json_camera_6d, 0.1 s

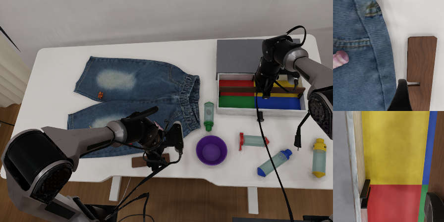R 325 -79 860, 13 41 90, -10 91 -40, 5. L -26 134 800, 15 42 90, 9 90 -43, 59. Camera 856, -14 -41 -90
{"right": {"position": [0.325, -0.079, 0.860], "rotation": [0.987, 0.035, -0.160, -0.097, 0.912, -0.399], "gripper": 0.005}, "left": {"position": [-0.026, 0.134, 0.800], "rotation": [0.985, -0.145, -0.092, 0.091, 0.898, -0.431], "gripper": 0.059}}

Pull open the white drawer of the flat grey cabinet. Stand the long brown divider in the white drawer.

{"right": {"position": [0.328, -0.071, 0.875], "rotation": [0.987, 0.032, -0.160, -0.094, 0.911, -0.402], "gripper": 0.000}, "left": {"position": [-0.026, 0.134, 0.800], "rotation": [0.985, -0.145, -0.092, 0.092, 0.898, -0.431], "gripper": 0.060}}
